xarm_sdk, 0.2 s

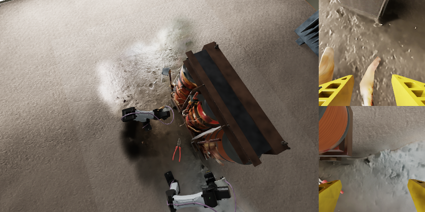R 279 -352 303, 48 2 -88, 2 -100 0, 94. L 223 302 32, 52 20 -83, 38 -93 1, 53. Camera 12 18 1395, 13 26 -96, 91 -42 1
right.set_servo_cartesian([279.4, -351.9, 302.8, -179.7, -28.6, 1.1])
right.set_gripper_position(850)
left.set_servo_cartesian([222.8, 301.8, 32.0, 179.1, -34.0, 22.7])
left.set_gripper_position(476)

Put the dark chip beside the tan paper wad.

right.set_servo_cartesian([279.3, -351.9, 302.8, -179.7, -28.6, 1.1])
left.set_servo_cartesian([215.5, 307.7, 54.9, 170.1, -39.8, 29.1])
left.set_gripper_position(484)
